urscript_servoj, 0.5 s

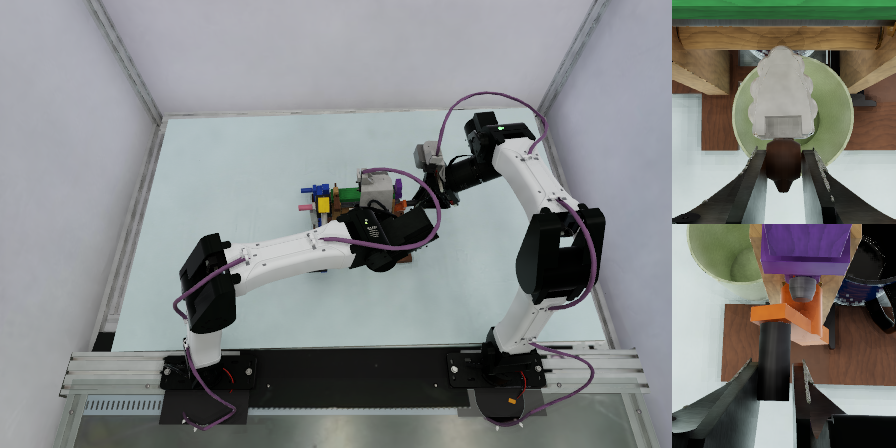R joints 6 102 87 -72 -59 -87, 316 -148 179, -6 86 -51, 100 7 0, 12. L joints -68 109 96 -56 -51 -62, 254 -40 177, 80 6 -59, 6 -100 -1, 14. Camera -185 7 961, 50 2 -87, 0 -100 -3
servoj([0.0984, 1.7775, 1.5102, -1.2637, -1.0313, -1.5119]) # right
rq_move(218) # right
servoj([-1.1945, 1.8950, 1.6678, -0.9722, -0.8836, -1.0805]) # left
rq_move(213) # left

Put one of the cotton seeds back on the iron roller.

rq_move(255) # right
servoj([-1.1421, 1.9015, 1.6804, -0.9074, -0.8560, -0.9997]) # left
rq_move(255) # left
